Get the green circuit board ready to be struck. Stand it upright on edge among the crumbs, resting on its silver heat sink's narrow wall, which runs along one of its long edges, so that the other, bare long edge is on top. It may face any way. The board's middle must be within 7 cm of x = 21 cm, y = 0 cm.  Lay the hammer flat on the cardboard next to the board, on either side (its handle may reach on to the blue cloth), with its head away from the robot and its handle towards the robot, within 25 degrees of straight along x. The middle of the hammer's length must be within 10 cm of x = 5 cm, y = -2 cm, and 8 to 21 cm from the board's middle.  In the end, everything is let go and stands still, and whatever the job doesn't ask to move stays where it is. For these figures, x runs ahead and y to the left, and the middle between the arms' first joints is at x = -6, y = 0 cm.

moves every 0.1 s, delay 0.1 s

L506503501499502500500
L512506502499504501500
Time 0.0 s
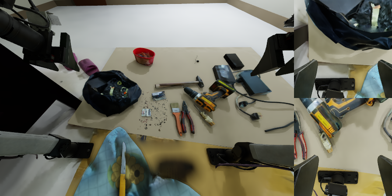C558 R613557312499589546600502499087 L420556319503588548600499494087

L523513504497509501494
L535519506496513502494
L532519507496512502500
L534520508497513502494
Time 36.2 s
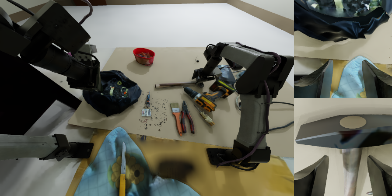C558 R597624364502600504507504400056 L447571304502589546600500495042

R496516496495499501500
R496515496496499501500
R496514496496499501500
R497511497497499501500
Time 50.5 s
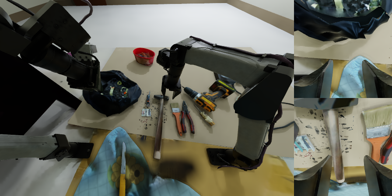C558 R532604316500600500598500482047 L447571304502589546600500495042

R502485500503500502500
R501491501
R500497502
R499501502
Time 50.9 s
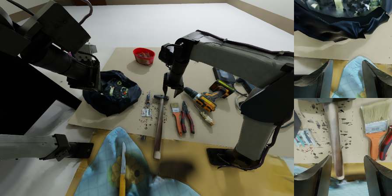C558 R533600316498600503598503482047 L447571304502589546600500495042

R499502502
R499503501
R499503501
R499503501
R499503501
R499503501
R500503501
R500503501
R500503501
R500503501
R500503501
R500503500
R500504500
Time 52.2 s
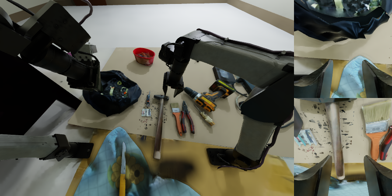C558 R533599316497600503598503482047 L447571304502589546600500495042

R500504500
R500504500
R500503500
R500503500
R500503500
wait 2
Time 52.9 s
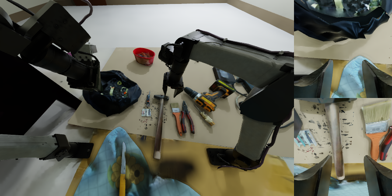C558 R533600316498600503598503482047 L447571304502589546600500495042

done
